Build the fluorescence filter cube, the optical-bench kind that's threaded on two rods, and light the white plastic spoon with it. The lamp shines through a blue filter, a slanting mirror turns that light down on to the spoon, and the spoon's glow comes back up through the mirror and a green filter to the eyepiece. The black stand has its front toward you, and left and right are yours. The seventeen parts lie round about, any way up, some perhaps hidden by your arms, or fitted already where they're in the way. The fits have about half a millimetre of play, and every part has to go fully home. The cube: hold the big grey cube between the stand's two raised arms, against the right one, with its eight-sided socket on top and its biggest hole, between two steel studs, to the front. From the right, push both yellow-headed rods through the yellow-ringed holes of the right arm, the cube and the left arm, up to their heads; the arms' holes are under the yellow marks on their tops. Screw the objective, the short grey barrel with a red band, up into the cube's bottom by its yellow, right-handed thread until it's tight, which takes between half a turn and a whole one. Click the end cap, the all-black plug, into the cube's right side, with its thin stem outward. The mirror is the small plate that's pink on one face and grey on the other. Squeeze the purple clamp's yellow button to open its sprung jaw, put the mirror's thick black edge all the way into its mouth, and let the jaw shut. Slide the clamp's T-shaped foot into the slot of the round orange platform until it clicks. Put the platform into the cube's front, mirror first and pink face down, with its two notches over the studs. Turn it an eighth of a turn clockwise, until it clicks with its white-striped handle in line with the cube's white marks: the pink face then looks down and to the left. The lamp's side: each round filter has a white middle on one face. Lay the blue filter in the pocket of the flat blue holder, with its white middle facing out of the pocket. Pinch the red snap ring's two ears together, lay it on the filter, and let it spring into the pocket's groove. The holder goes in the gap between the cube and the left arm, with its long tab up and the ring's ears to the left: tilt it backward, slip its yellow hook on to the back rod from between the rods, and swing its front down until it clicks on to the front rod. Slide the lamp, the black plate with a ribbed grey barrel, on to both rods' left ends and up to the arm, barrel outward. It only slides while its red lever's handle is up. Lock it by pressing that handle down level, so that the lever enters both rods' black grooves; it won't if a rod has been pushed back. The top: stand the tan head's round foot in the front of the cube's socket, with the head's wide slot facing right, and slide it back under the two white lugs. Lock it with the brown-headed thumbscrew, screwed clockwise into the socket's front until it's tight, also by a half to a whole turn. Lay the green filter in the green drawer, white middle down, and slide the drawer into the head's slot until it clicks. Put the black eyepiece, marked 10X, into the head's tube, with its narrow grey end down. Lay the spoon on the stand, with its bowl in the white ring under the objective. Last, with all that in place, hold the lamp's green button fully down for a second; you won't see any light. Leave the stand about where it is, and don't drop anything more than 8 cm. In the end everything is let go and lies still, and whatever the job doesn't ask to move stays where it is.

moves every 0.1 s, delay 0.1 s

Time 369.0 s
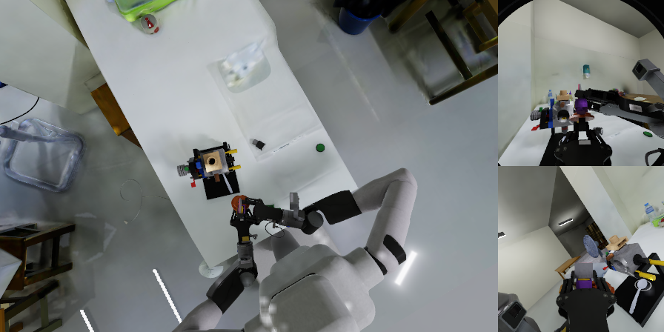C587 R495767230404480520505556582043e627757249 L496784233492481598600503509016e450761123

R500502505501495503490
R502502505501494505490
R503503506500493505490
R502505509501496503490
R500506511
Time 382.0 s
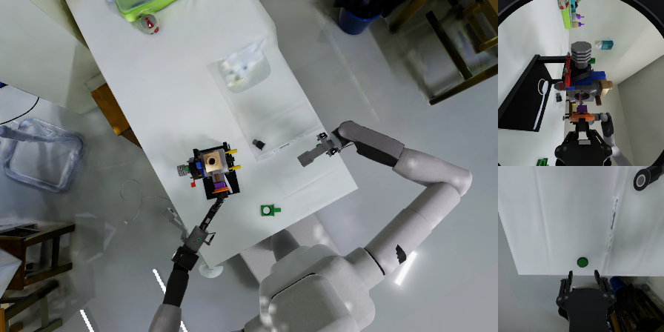C587 R578812288500600499449500586054e645724251 L481790242553501585501400500016e437739121

L499500504e503507499
L499499504e503507499
L499501505
L499501506
L499500507
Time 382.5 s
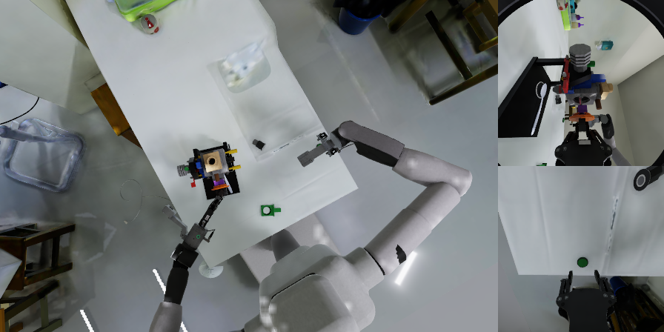C587 R578812288500600499449500586054e645724251 L480790244553501585502400500016e437741122

L499500505
L499499505
L498500505
L498499507
L498500507e503508502
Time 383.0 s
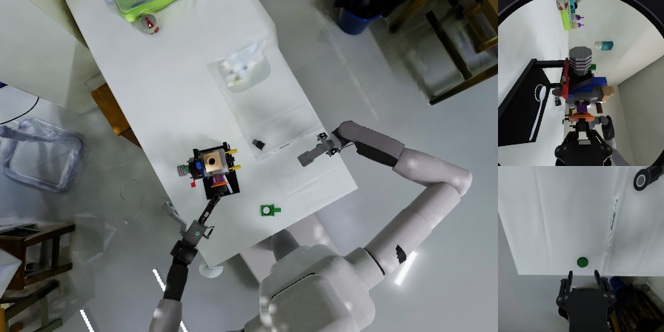C587 R578812287500600499449500586054e645724251 L480790247553501585502400500016e437743124

L499500505e504508500
L499501504
L500501505
L499501506
L499500507
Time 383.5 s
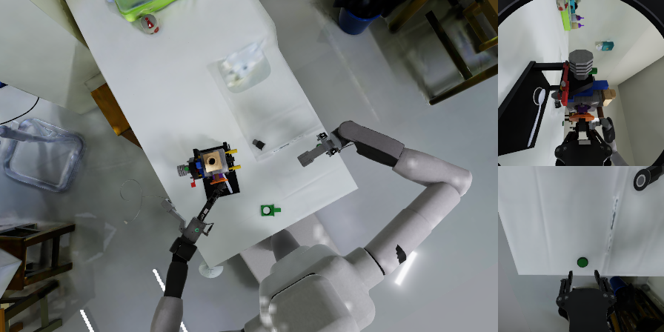C587 R578812287500600499449500586054e645724251 L479790250553501585502400500016e438745125

L499500504
L499499504
L498500506
L498499508e504509502
L498499507e505510502
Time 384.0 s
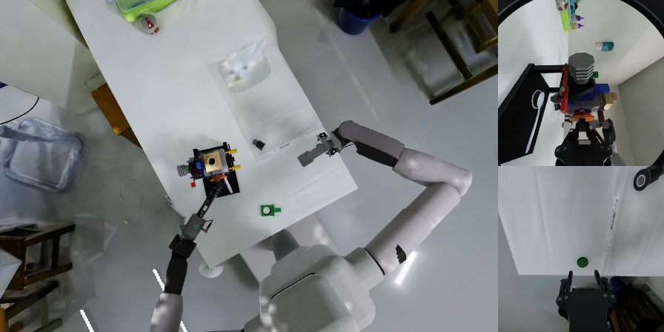C587 R578812287500600499449500586054e645724251 L478790253553501585502400500016e439747127

L499500504
hold
hold
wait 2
L500501500500500500507
L500501501
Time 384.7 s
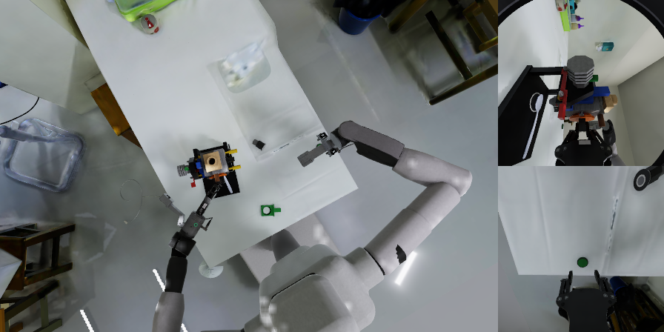C587 R578812287500600499449500586054e645724251 L478789255553501585501400500016e440749127

L500500502
L499500502
L499500502
L499500503
L498500503
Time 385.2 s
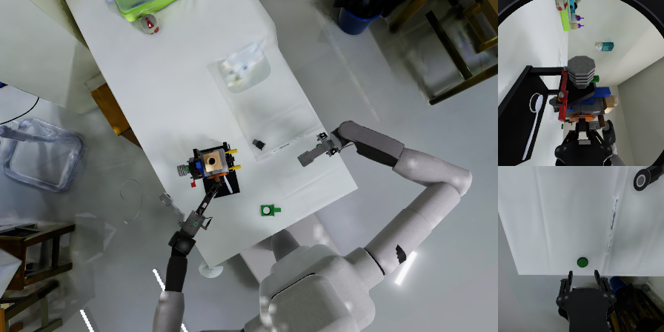C587 R578812287500600499449500586054e645724251 L478790255553501585501400500016e440750128

L498500503e504506499
L498500503e505507499
L498500502
L498501502
L498501503
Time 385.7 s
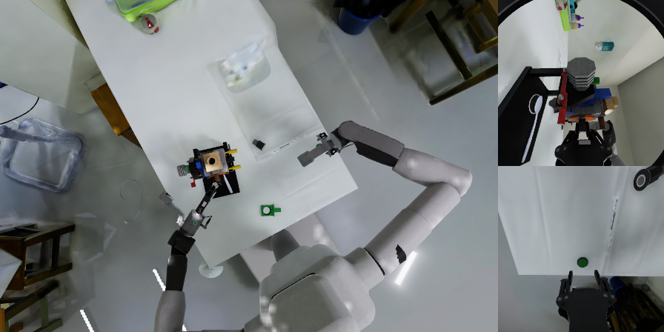C587 R578812287500600499449500586054e645724251 L478789256553501585501400500016e441751128

L500500500
hold
hold
hold
hold
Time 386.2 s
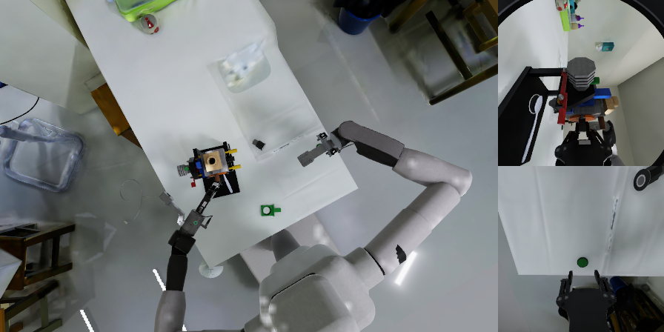C587 R578812287500600499449500586054e645724251 L478790256553501585501400500016e441751127

L500500500498501507490
L500501501497501514490
L499501500496500518490
L499501500496500518490
L499501500496500518490
